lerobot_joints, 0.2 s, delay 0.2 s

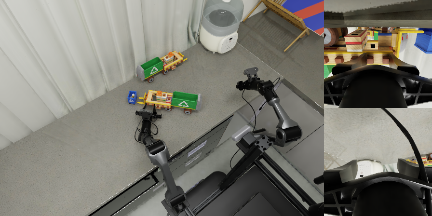R joints -21 59 -56 -3 49 4, 265 -412 210, 65 -23 -72, 36 93 2, 77. L joints -9 130 -72 42 -59 -23, 537 99 70, 70 -72 0, 72 70 0, 45. Camera -135 486 1302, 43 -30 -85, -58 -81 0
{"right_j1.pos": -21.4, "right_j2.pos": 59.0, "right_j3.pos": -55.5, "right_j4.pos": -3.5, "right_j5.pos": 48.6, "right_j6.pos": 4.0, "right_grip.pos": 91, "left_j1.pos": -8.7, "left_j2.pos": 130.3, "left_j3.pos": -71.9, "left_j4.pos": 41.7, "left_j5.pos": -58.6, "left_j6.pos": -23.3, "left_grip.pos": 53}

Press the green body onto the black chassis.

{"right_j1.pos": -21.7, "right_j2.pos": 61.4, "right_j3.pos": -54.9, "right_j4.pos": -5.2, "right_j5.pos": 47.3, "right_j6.pos": 4.8, "right_grip.pos": 92, "left_j1.pos": -8.7, "left_j2.pos": 130.3, "left_j3.pos": -71.9, "left_j4.pos": 41.7, "left_j5.pos": -58.6, "left_j6.pos": -23.3, "left_grip.pos": 0}
